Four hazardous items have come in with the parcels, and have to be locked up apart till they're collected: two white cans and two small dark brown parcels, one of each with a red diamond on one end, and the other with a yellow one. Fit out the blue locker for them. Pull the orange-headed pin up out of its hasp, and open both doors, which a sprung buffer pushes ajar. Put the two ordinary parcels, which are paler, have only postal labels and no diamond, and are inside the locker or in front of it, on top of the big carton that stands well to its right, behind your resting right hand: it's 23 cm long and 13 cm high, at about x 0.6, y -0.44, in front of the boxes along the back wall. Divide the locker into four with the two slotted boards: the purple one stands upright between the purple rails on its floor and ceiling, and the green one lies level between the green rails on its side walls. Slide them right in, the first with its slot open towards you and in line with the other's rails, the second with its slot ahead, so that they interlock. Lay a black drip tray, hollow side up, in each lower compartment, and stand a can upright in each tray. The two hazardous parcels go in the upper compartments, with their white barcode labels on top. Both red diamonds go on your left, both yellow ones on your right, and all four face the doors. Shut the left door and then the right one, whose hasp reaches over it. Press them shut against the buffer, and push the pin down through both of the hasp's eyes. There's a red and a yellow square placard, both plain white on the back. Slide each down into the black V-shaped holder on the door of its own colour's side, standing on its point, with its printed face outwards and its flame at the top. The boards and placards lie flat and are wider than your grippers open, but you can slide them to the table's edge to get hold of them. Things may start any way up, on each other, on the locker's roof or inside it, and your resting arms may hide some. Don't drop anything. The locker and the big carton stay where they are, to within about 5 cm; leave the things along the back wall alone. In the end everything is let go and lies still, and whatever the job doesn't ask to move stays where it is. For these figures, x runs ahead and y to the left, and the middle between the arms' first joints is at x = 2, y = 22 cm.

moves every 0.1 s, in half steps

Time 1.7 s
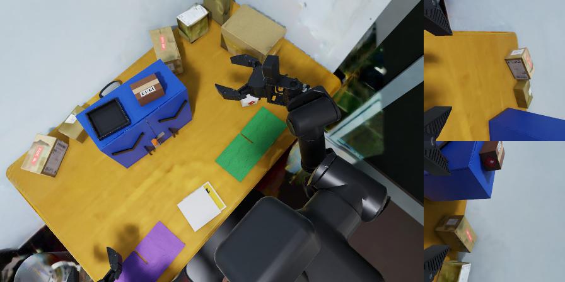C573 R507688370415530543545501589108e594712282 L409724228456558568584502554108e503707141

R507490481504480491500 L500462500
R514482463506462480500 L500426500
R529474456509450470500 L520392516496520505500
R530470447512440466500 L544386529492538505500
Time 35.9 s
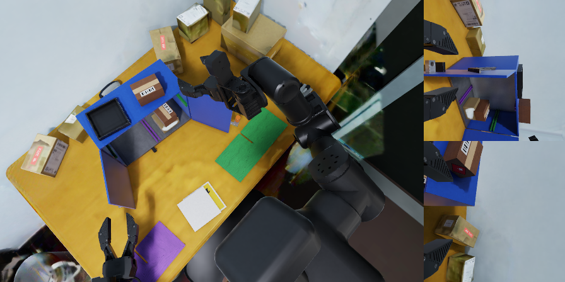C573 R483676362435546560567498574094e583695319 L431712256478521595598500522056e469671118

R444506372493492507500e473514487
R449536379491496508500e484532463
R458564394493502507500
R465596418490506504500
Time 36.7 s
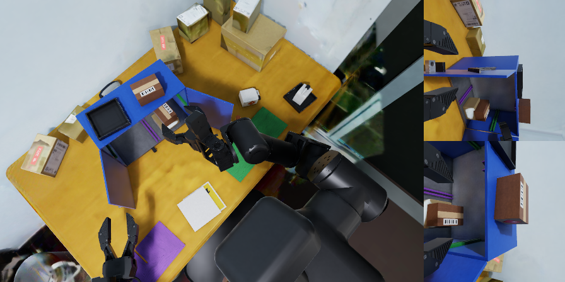C573 R469708338437546562572506569090e585709297 L431712256478521595598500522056e469671118

R488642510500510488500e512514459
R490618511500508488500e501512468
R494594509500506488500
R494546506
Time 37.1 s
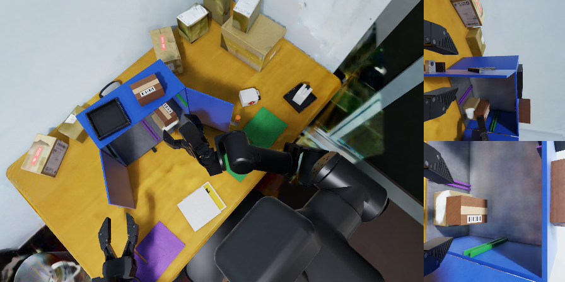C573 R468729340444550566576500565088e586711292 L431712256478521595598500522056e469671118

R497514499
R497496499
R498496501
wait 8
R486502516
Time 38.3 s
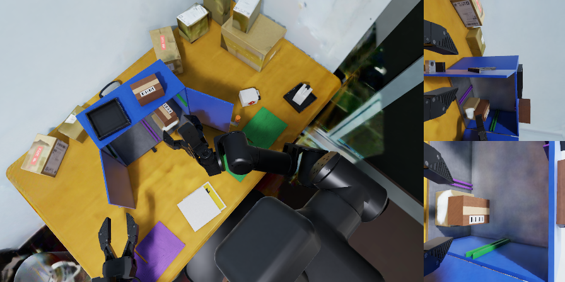C573 R467730341444550566576500565088e585711292 L431712256478521595598500522056e469671118

R473504532
R468506539
R470504538
R471506537
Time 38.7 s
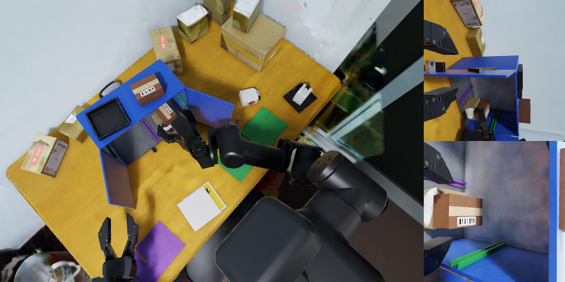C573 R461731347444550566576500565088e579710295 L431712256478521595598500522056e469671118

R473506536
R485504524500502500460
R495500510500502500460
R499498503501500502460
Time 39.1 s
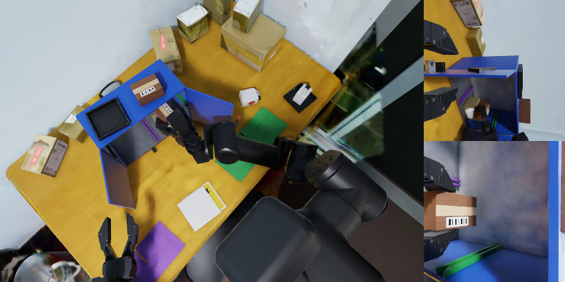C573 R458731351444550566576500565060e576710296 L431712256478521595598500522056e469671118

R501500502500500500465
R503502501500500500471
R502502499500500500471
R502502499500500500471
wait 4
R500488500
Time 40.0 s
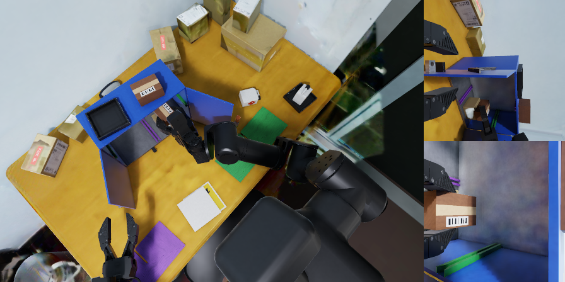C573 R458731351444550566576500565058e577710296 L431712256478521595598500522056e469671118

R500472500
R519476478
R538486455
R552504436
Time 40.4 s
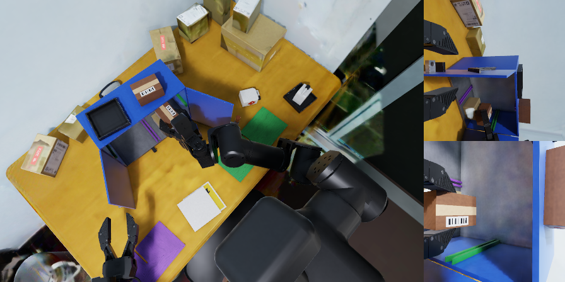C573 R463728345444549567576500564058e581710294 L431712256478521595598500522056e469671118

R551504432
R552504433
R552504433
R535506432495482503490
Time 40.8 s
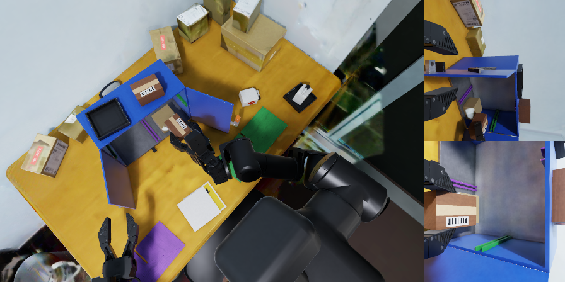C573 R473728332442549565575501567058e592710290 L431712256478521595598500522056e469671118

R518508432492464505490
R505510437494446506490
R491512437495434510490
R486516438496430509490
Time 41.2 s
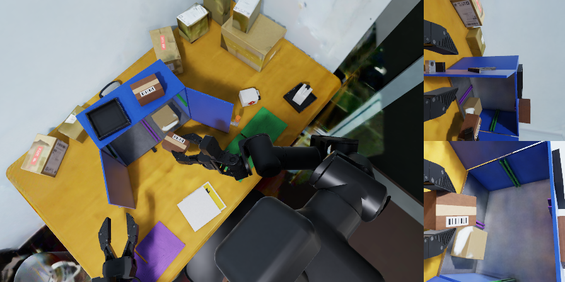C573 R471729316417547531540510591058e608701299 L431712256478521595598500522056e469671118

R485520436499428510490
R478522436502428511490e516460547
R474526433504430510490e488482536
R466522432506430510490
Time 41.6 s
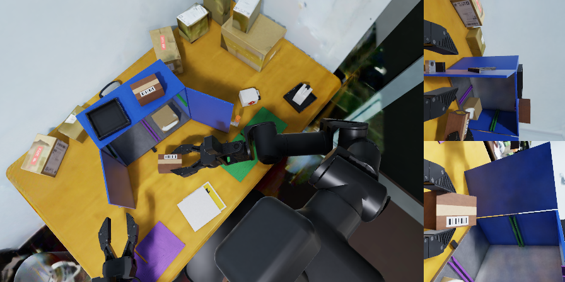C573 R466733300410539483486510599058e610694309 L431712256478521595598500522056e469671118

R460522433509428511490
R455520434511428510490
R451516434513430509490
R452510436513430506490
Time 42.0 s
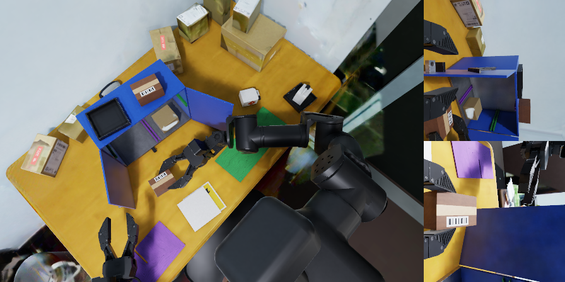C573 R460738283429538441437502578058e592697314 L431712256478521595598500522056e469671118

R452508440515430502490
R455504448517430496490
R460498452515430493490e330484497
R466494465513442494490e352476488
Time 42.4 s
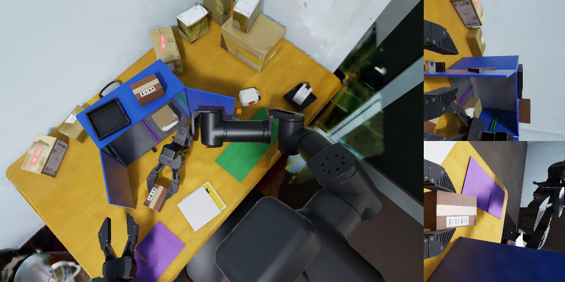C573 R454741272467547418407499536058e564696316 L431712256478521595598500522056e469671118

R468494473508456495490
R482496490505478497490
R487496499
hold
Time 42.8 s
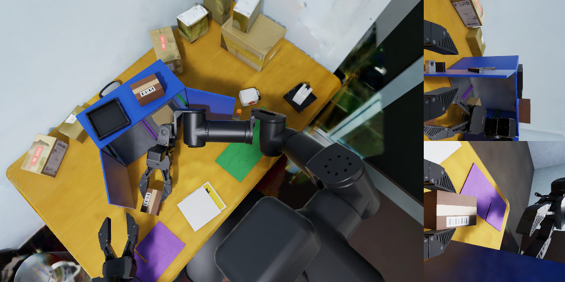C573 R451740269480550415403500523058e550693314 L431712256478521595598500522056e469671118

hold
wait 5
R500514500
R501532502
R504544502
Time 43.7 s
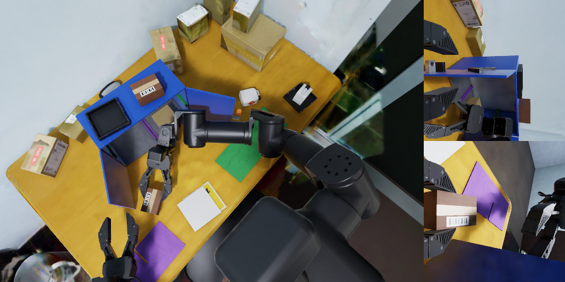C573 R451744270480550416403499523058e549693313 L431712256478521595598500522056e469671118

R504546500
R502528499
R503512498
R502502499502500499531
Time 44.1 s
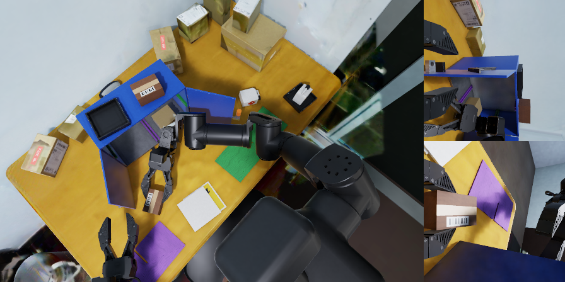C573 R451748270480550416403500523058e548694311 L431712256478521595598500522056e469671118

R502500499502500499531
R503502501502500499527
R504504502500500500512
R503504501
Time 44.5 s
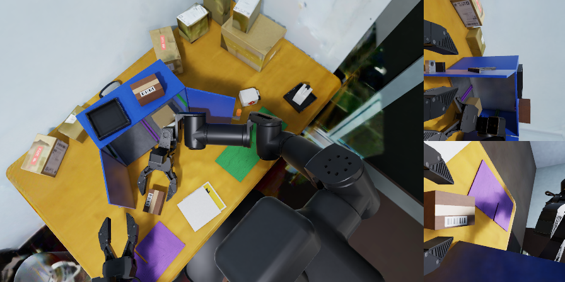C573 R451748270480550416403499523087e548693311 L431712256478521595598500522056e469671118

R503504501
hold
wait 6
R506486527
R513470554
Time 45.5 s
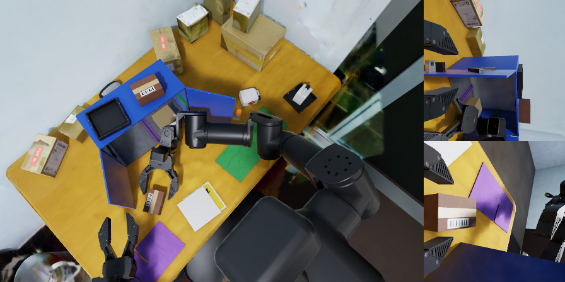C573 R453747272481550415403500522087e550693312 L431712256478521595598500522056e469671118

R513462554505518497500
R512462537507536493500
R522468512506542491500
R524474501507546488500
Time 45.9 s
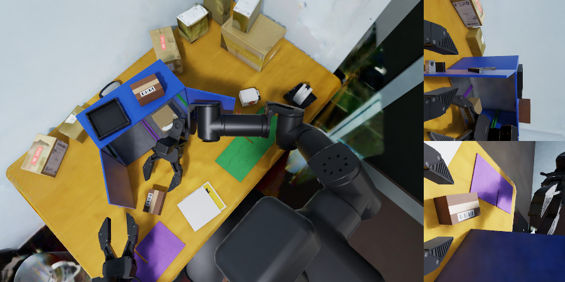C573 R454740280462555426412504548087e566693319 L431712256478521595598500522056e469671118

R524474497506548487500
R522474498507548488500
R518478505508550486500
R517478508507554481500
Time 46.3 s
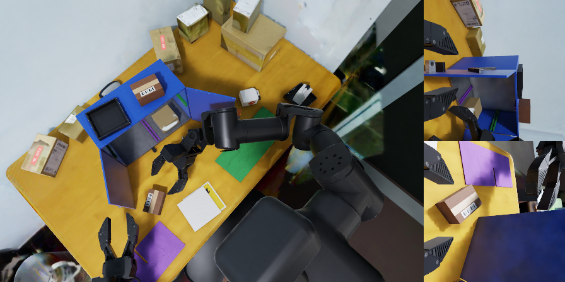C573 R457737282444564448438510578087e577695319 L431712256478521595598500522056e469671118

R510482515509550480505
R502482515509542480505
R493488523508534483505
R489488524509528485500
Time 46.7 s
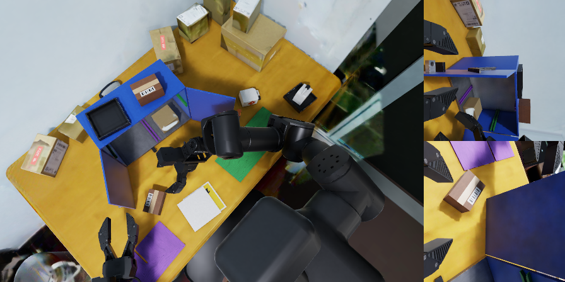C573 R459736287443576470465511593092e570700312 L431712256478521595598500522056e469671118

R487496535514524484500
R481494541515520486500
R483498563523518488500
R485500569528518492500
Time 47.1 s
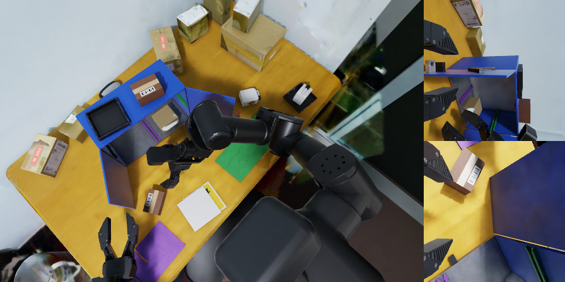C573 R456736296447584488480501598092e561696315 L431712256478521595598500522056e469671118

R491500575537522505500
R497500580543526515500e532508501
R511504573537534529506e580520499
R520510575534542538506
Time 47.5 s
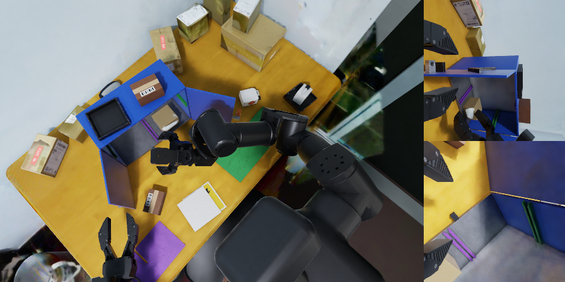C573 R454734315435572526507472596095e568697315 L431712256478521595598500522056e469671118

R531522568525546543506
R535526556515546545500
R539534558505548544500
R538540559497550544500
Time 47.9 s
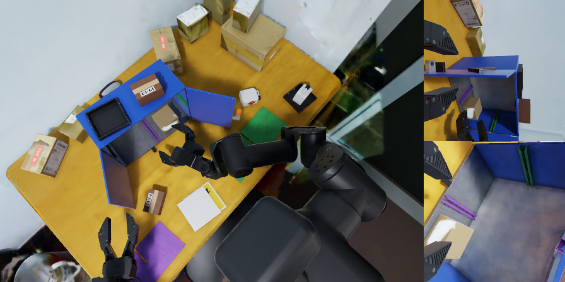C573 R459735330430543557550473582099e586705305 L431712256478521595598500522056e469671118

R539544561493550545500
R536544560490550544500
R531538552491542534500
R522530538491532527500e478524436
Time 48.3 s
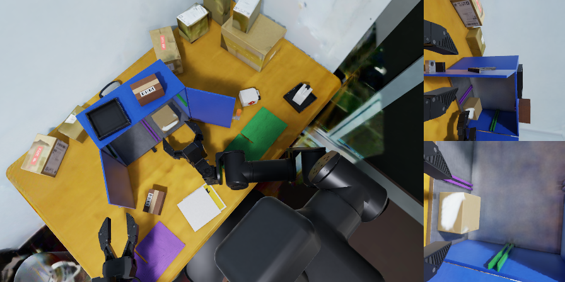C573 R465741341440527576578496563099e588711291 L431712256478521595598500522056e469671118

R511514521495518515500e485514462
R506510506498506504500
hold
hold
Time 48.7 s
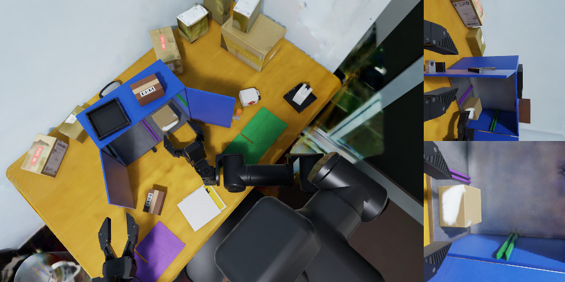C573 R466743343443526578581500559099e586712288 L431712256478521595598500522056e469671118

hold
R484500508500492500508
R468502513500482500508
R466500531503488501507
R469502541
